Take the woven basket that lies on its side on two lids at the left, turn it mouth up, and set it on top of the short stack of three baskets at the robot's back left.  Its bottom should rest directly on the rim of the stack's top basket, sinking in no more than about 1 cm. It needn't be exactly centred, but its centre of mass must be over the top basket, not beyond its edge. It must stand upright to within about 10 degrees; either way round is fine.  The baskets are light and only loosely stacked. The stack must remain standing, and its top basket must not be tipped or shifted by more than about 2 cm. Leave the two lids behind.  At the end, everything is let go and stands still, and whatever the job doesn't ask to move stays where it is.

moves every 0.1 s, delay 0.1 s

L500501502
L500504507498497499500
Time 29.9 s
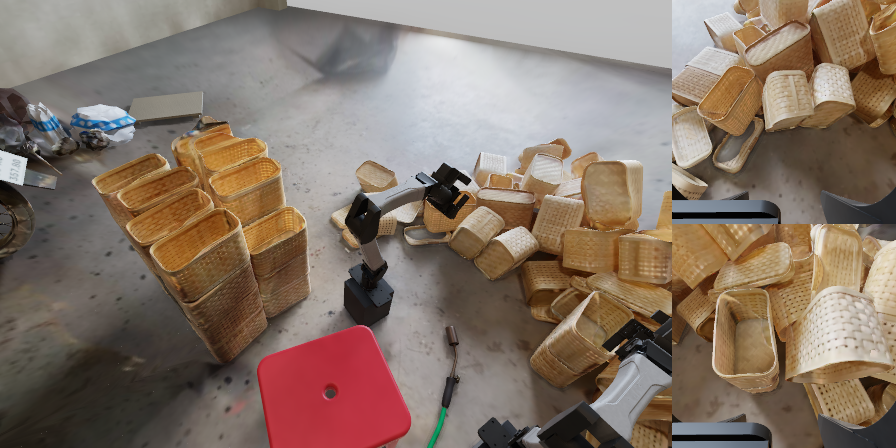C546 R691721333560568541556500417074 L602717474563566541554502416074

L499508516495494498500
L497515527492490496500
L495523535488487495500
L492530541485485493500
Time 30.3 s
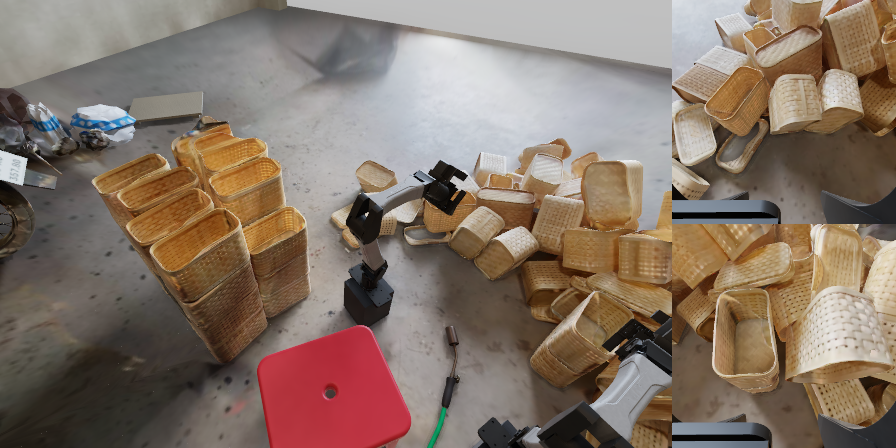C546 R691721333560568541556500417074 L600718480562565545560498420074

L487537545482483492500
L481541549480481489500
L475542552479480486500
L467542553479478483500
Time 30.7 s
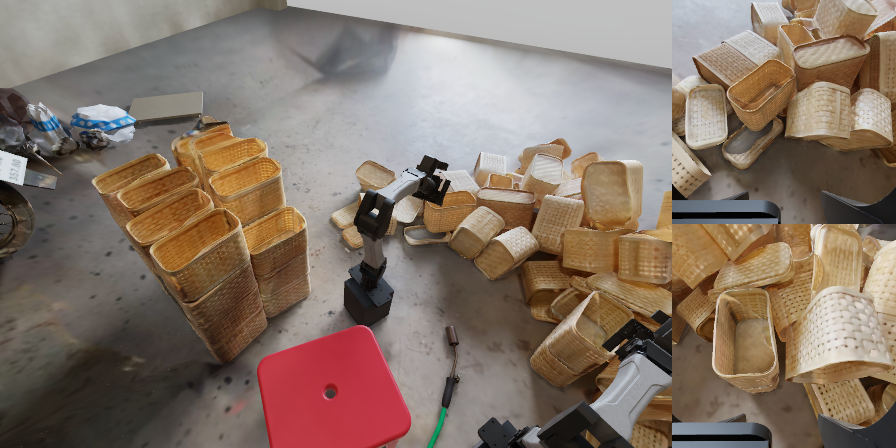C546 R691721333560568541556500417074 L593726497557567548575482437074

L459541553480477481500
L452540549481477478500
L445538545482477476500
L440536538483477475500
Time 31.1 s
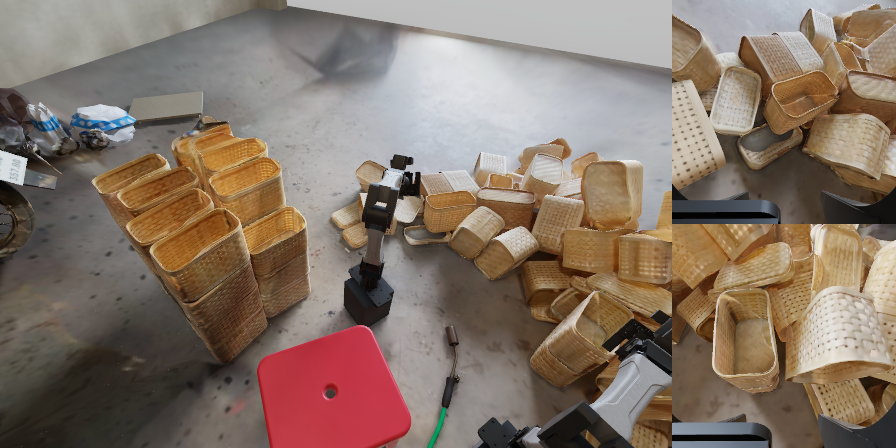C546 R691721333560568541556500417074 L575738516553566553585458467074

L437534531485477474500
L435532522487478473500
L435530514489479473500
L438526507491481474500
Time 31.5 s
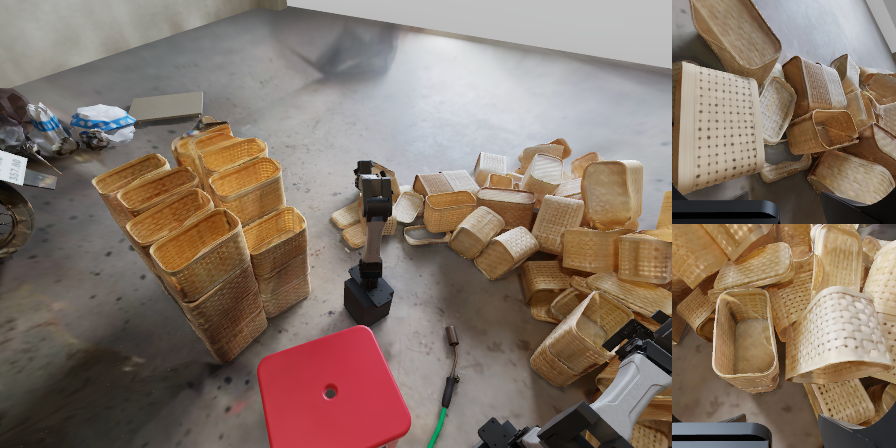C546 R691721333560568541556500417074 L550748527550561561577437499074

L443523501493483475500
L450519495495485477500
L458517491496488479500
L467515489497491482500
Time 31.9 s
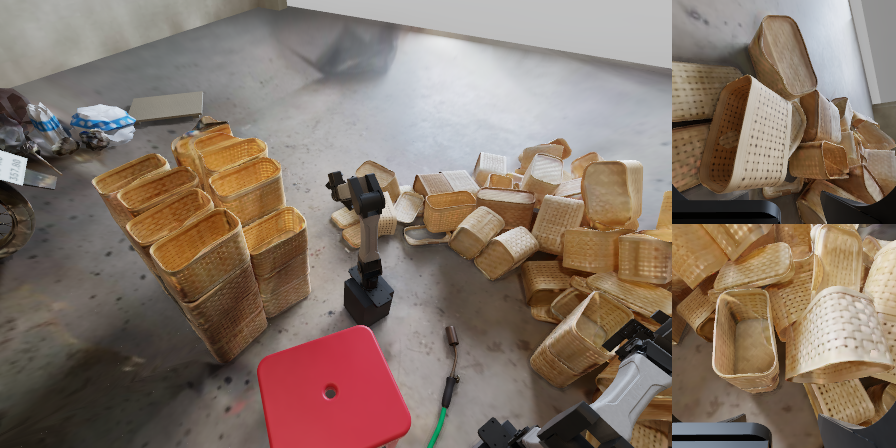C546 R691721333560568541556500417074 L528754529547553570560422519074

L478513490497494485500
L490512491497497488500
L500510492497499491500
L505510492497500493500
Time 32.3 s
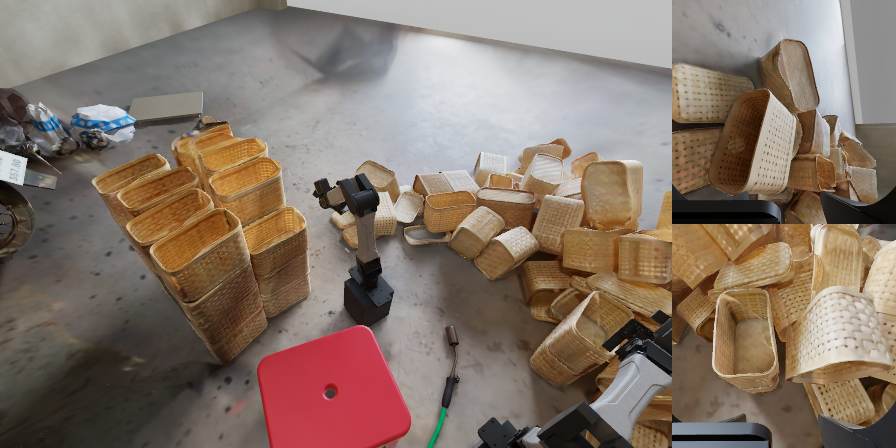C546 R691721333560568541556500417074 L518756528546548575549416524074

L508511492496501495500
L507511492496501495500
L506511492496501496500
L506511493496501496500
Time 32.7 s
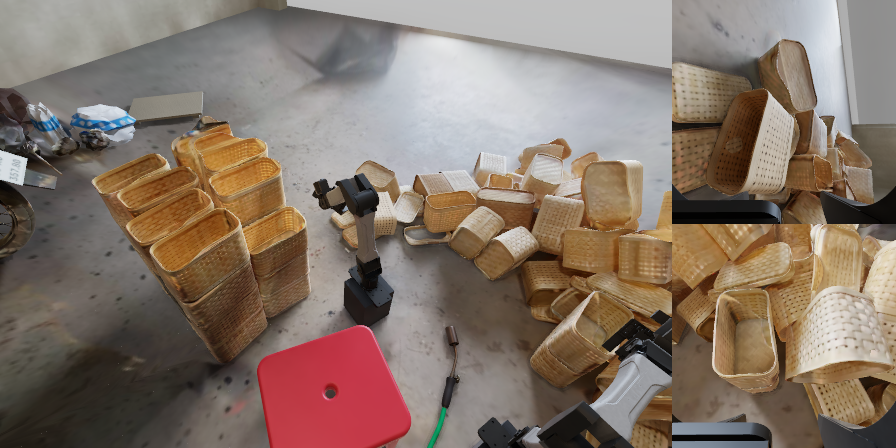C546 R691721333560568541556500417074 L518756528547547575547415523074

L505511494496500496500
L504508495497500497500
L502504497
hold
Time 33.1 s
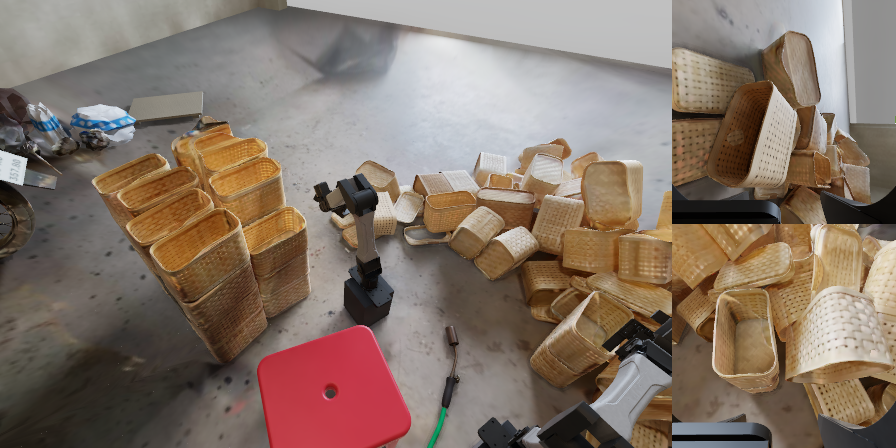C546 R691721333560568541556500417074 L520759526549548573544414527074

L499498501
L499499501
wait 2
L501504510502501497495
L503510519503502494495
L505516531505503490490
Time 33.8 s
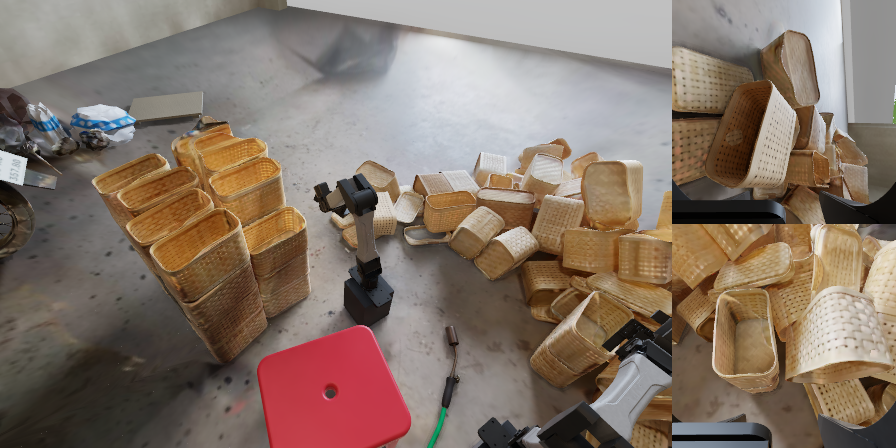C546 R691721333560568541556500417074 L520760526550546573543413526069

L507516539508504489494
L506508540511503490500
L505504543513503490496
L504502545514503489492
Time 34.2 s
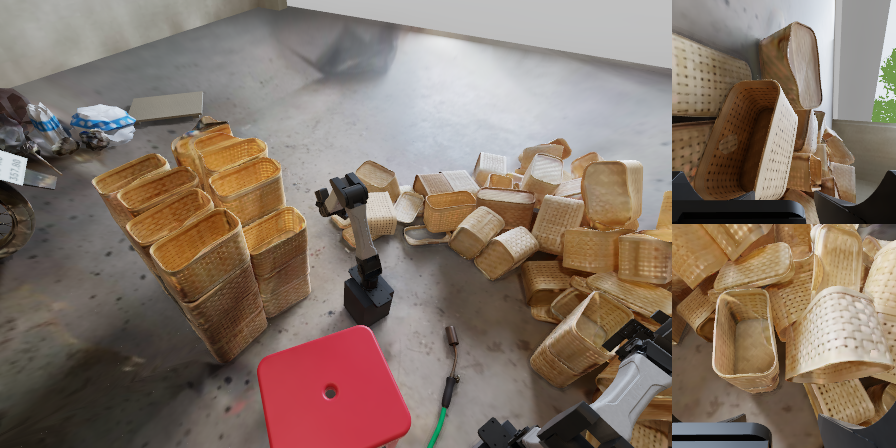C546 R691721333560568541556500417074 L522770535557539572532408524059

L504501543513503490500
L506505538513504489496
L506505532512504489493
L505505528511503490500
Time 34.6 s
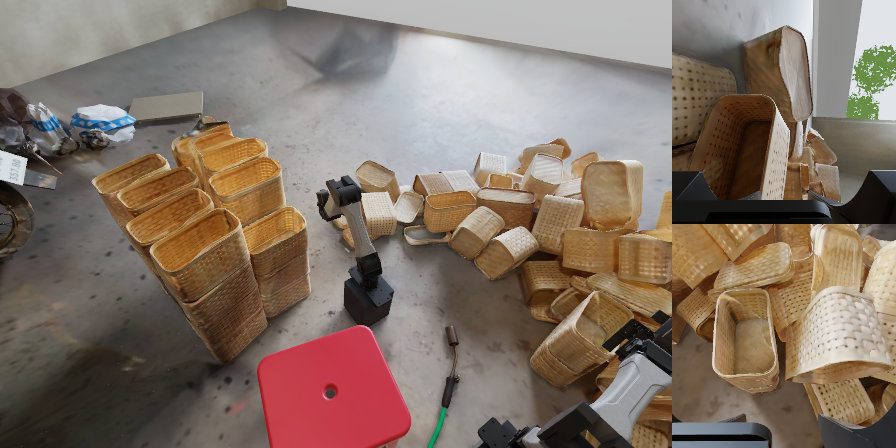C546 R691721333560568541556500417074 L524776547563525574521403515046

L505501521509502492500
L504498514508502494500
L503498511508502495500
L503501509507502496500
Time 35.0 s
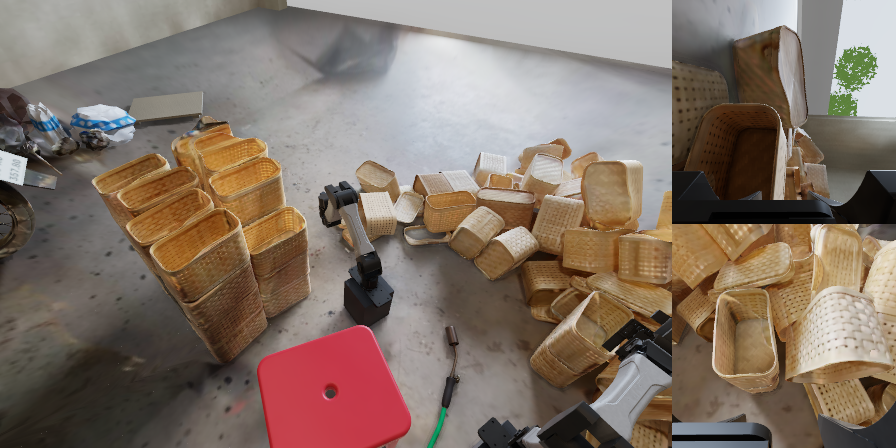C546 R691721333560568541556500417074 L525780552566514574512401509047

L503503506505502496500
L504504505504502497500
L504503505504502497500
L504503506504501497500
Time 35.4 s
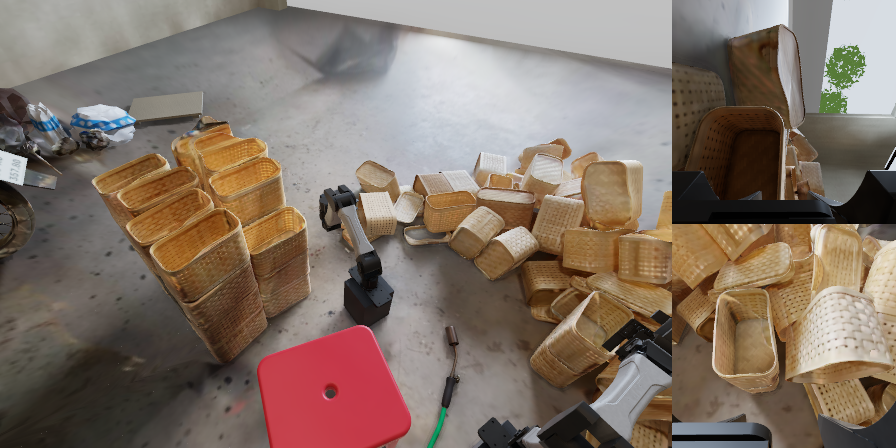C546 R691721333560568541556500417074 L526783554567509573508400505047

L504503505504501497500
L503502504503501498500
L502499504
L501496504
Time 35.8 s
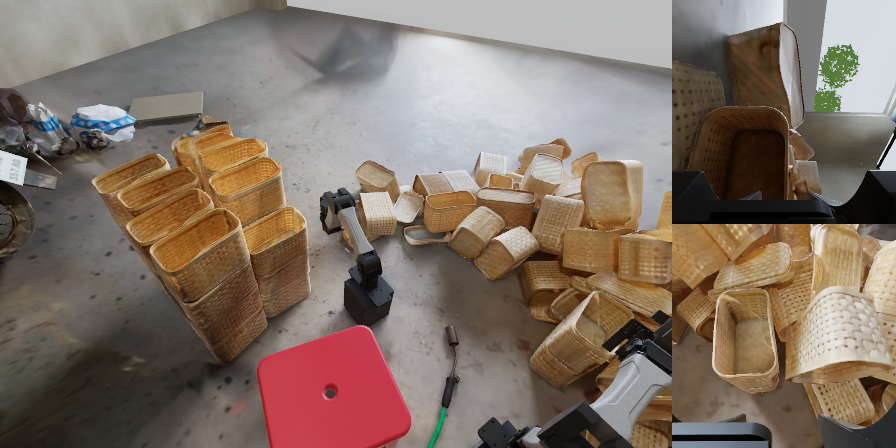C546 R691721333560568541556500417074 L526785554568505573504400503047

L501496504
L502497504
L502498504
L501499503
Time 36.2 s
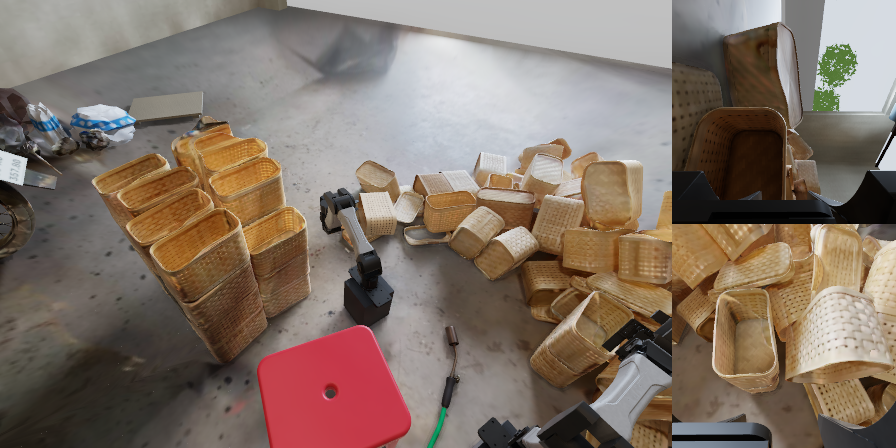C546 R691720333560568541556500417074 L526784554568504573504400502047

L501500502
hold
hold
hold
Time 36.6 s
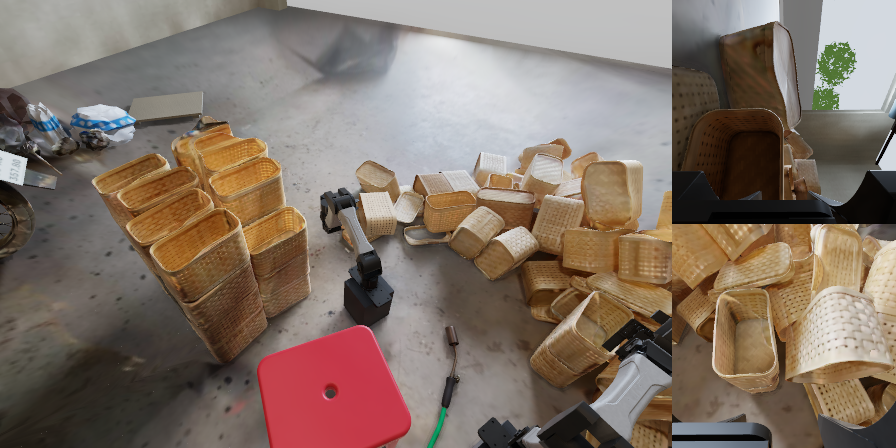C546 R691720333560568541556500417074 L527784555569504573505400501047

hold
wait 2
L509500505
L518500509
L525501513
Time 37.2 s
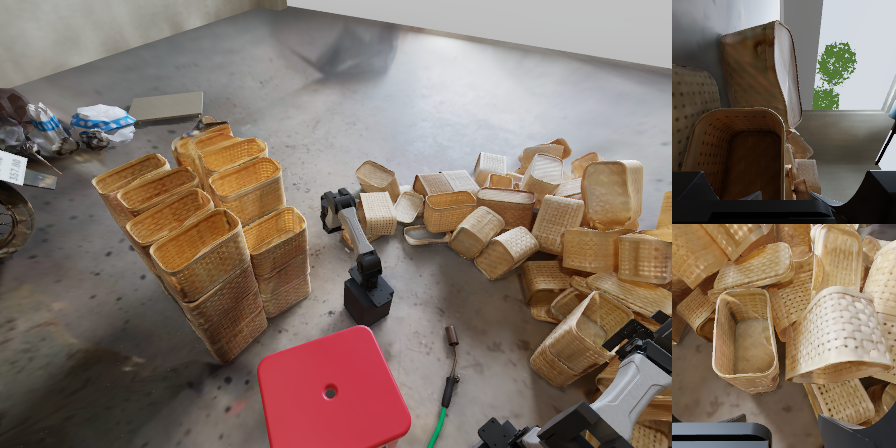C546 R691720333560568541556500417074 L528784555569504572505400501047

L528502515
L524502516
L518502515499497501500
L511502513498497500500
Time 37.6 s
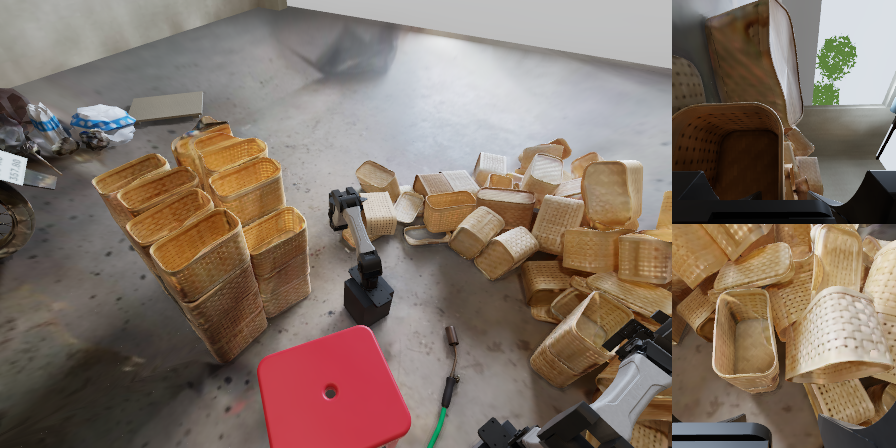C546 R691720333560568541556500417074 L538784559571503571506400499047

L506503510498497500500
L501503507498497500500
L499504504498497500500
L498504502498498500460
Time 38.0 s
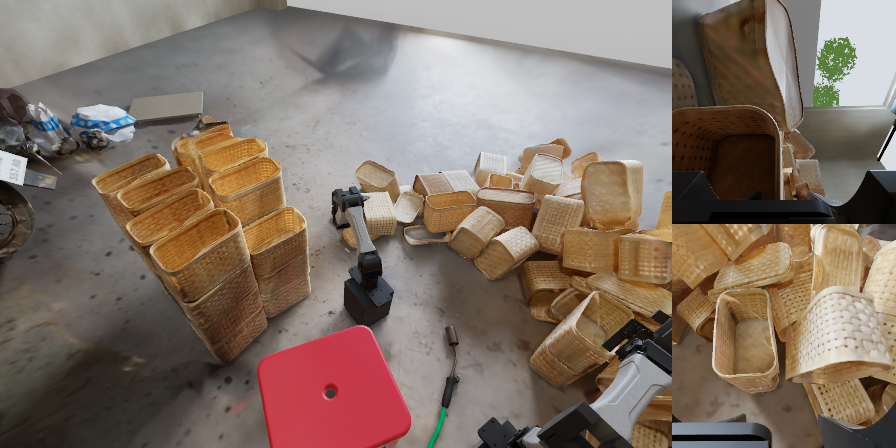C546 R691720333560568541556500417074 L541784562570503572506400499047

L498504502498498500460
L499504501498499500467
L499504501498499500488
L499502501
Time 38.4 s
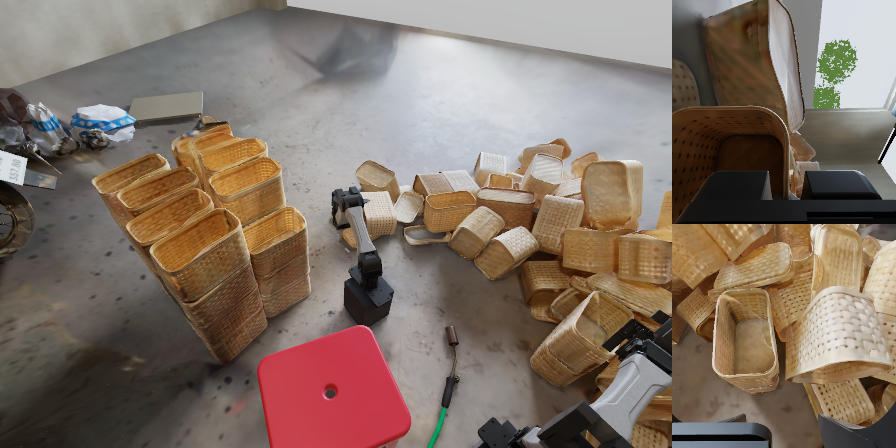C546 R691720333560568541556500417074 L541784562569504572506400500003

hold
hold
L498495499
L497488498
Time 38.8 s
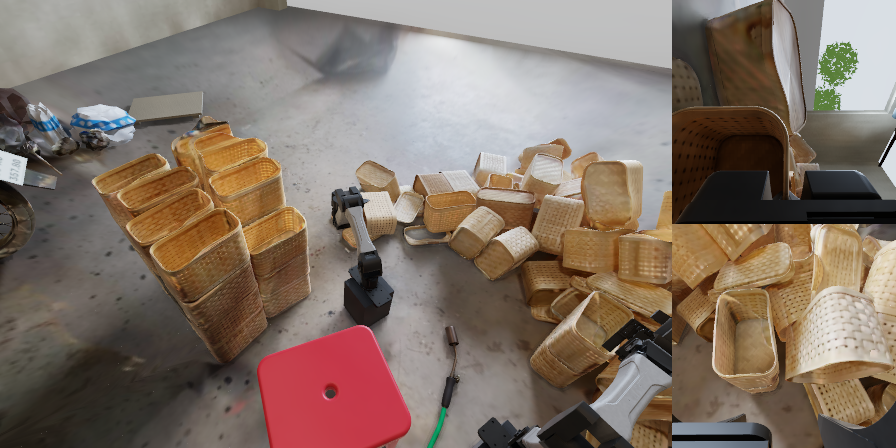C546 R691720333560568541556500417074 L540785563568505573505400501003

L494477498
L492467497
L490456497
L489448498503501501497
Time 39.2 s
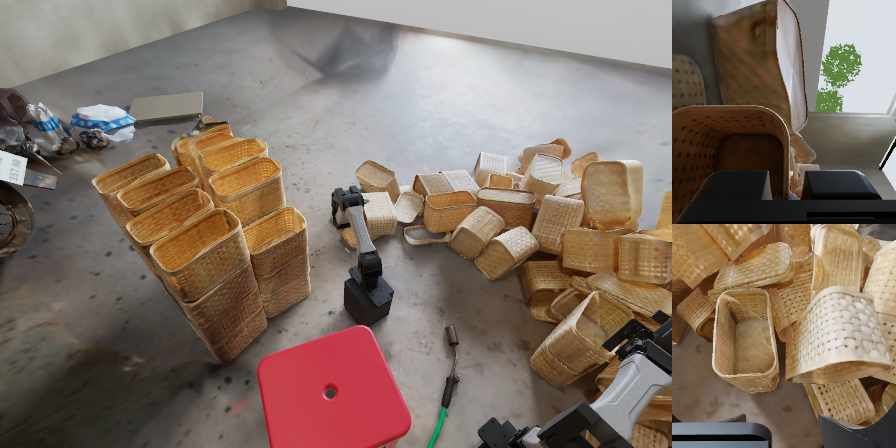C546 R691720333560568541556500417074 L541784561568507573505400505003

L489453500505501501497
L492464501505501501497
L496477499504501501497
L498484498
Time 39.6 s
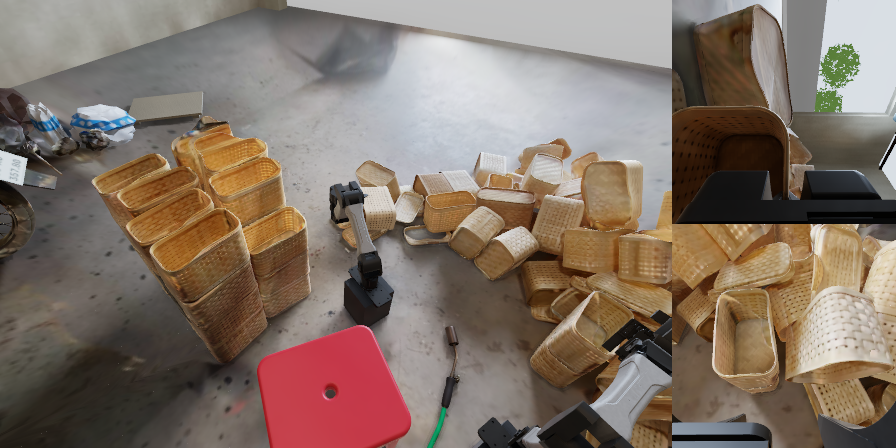C546 R691720333560568541556500417074 L538775562568506573506400503003

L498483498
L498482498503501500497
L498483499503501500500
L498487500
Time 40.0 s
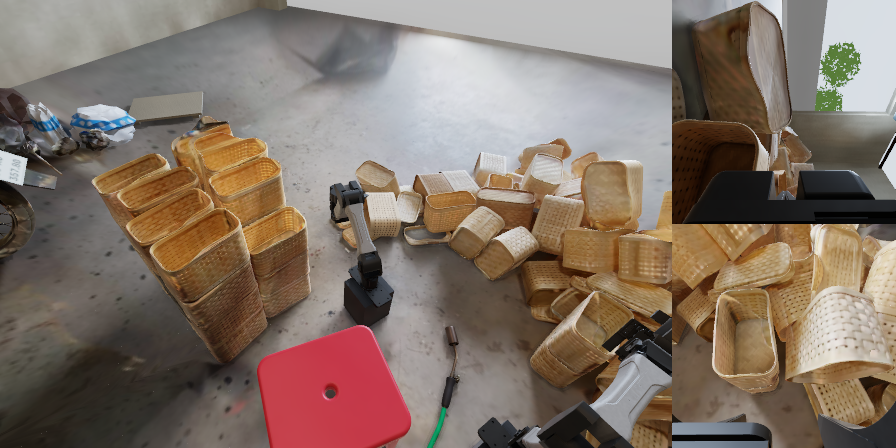C546 R691720333560568541556500417074 L538774561569506573506400503000

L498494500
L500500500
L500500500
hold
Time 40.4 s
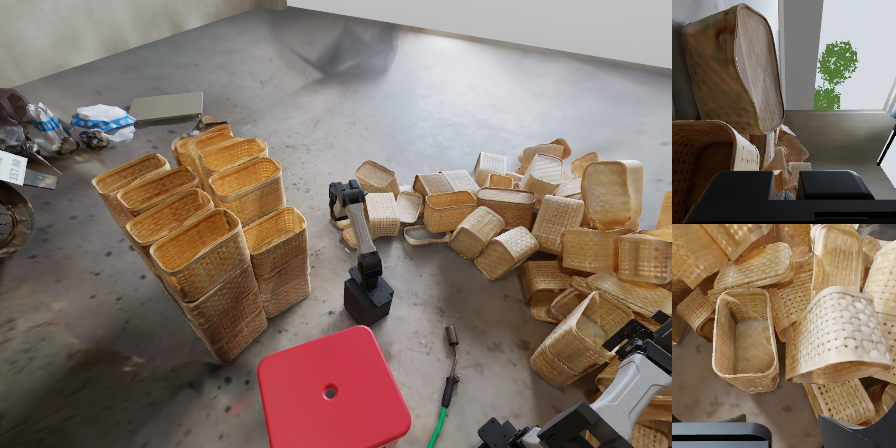C546 R691720333560568541556500417074 L538771562569505572506400501000

hold
L492501493500501500525
L484501485501502500525
L481511482501502500540
L483517483502502501520
L490521486502503501511
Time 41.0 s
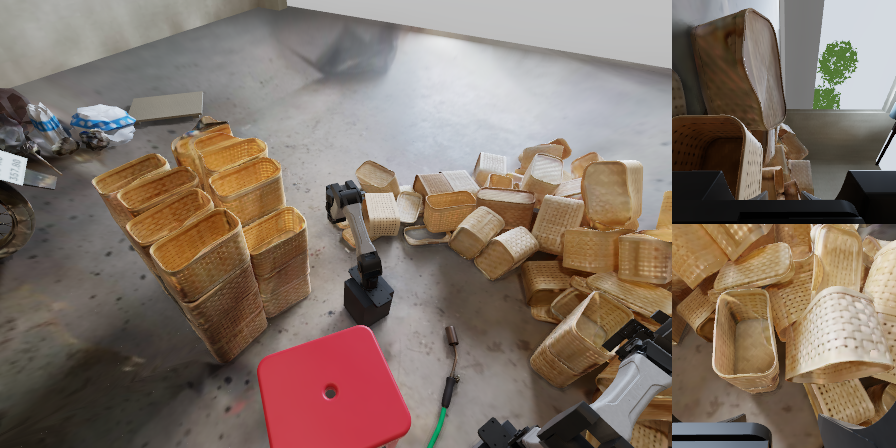C546 R691720333560568541556500417074 L532772558569505572505400501041

L498523489500503500500
L503530492498503500500
L506532495497502499500
L506530497
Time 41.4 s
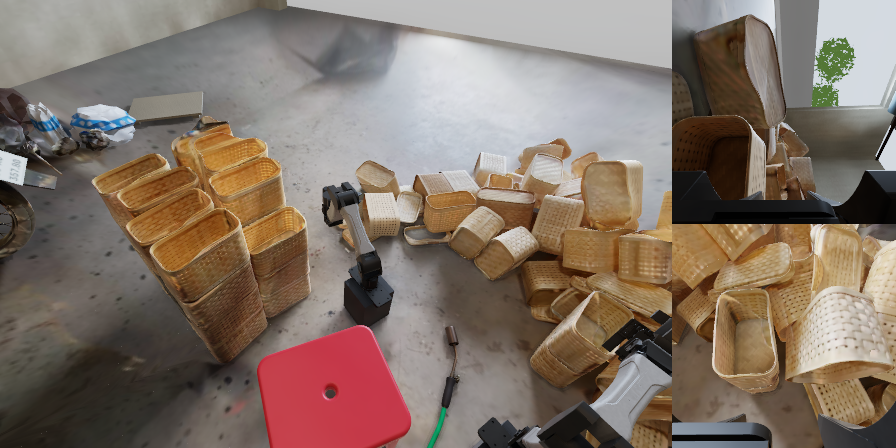C546 R691720333560568541556500417074 L530774555570503571506400499046

L505527499
L505523500
L505521501
L505521501
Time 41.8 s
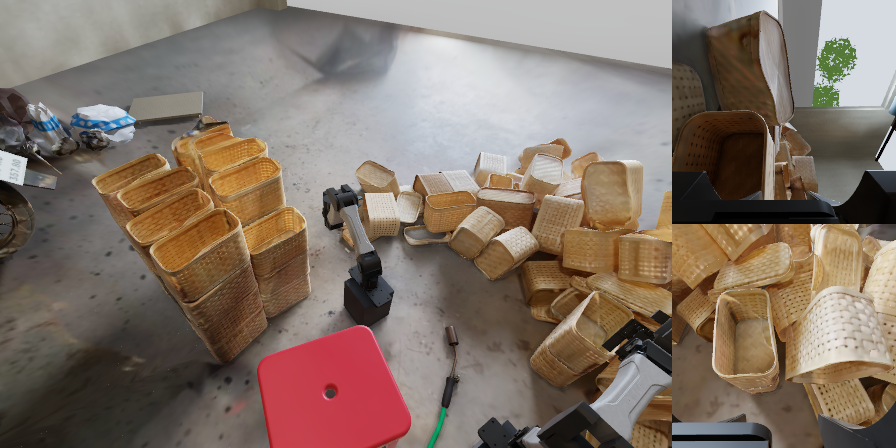C546 R691720333560568541556500417074 L530779555570504571506400500046

L506522501
L506520500
L506517500
L506515500
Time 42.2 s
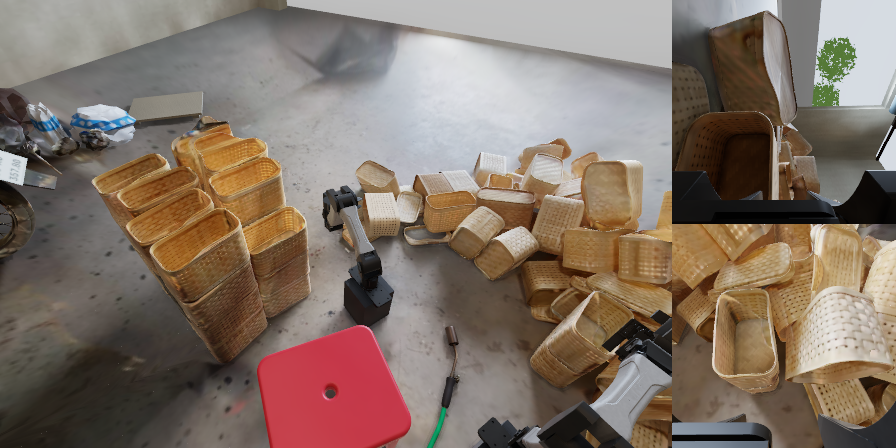C546 R691720333560568541556500417074 L530781555570504571506400500046

L506514500
L505514500
L505514500
L505513500
